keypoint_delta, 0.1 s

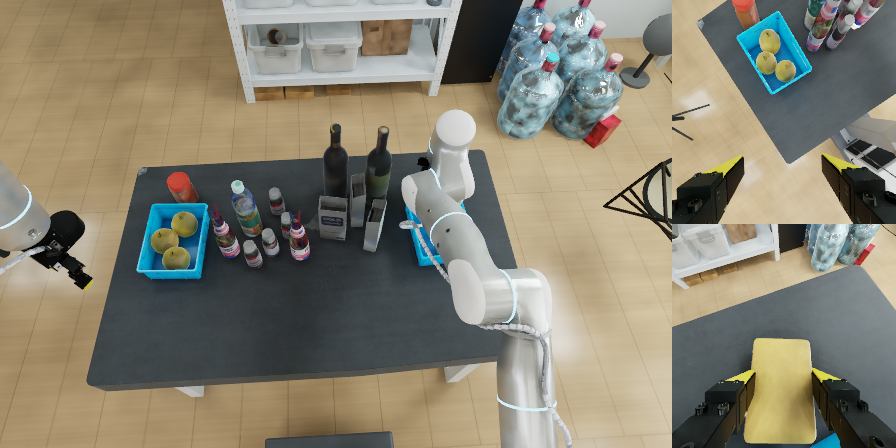R 322 1168 847, 4 94 35, 95 7 -29, 55. L -582 888 381, -1 100 0, 87 0 -50, 81. Camera 1204, 0 87 50, 100 0 0

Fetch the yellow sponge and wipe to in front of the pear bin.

R499498500538503488460498513 L500500500496500502504500498
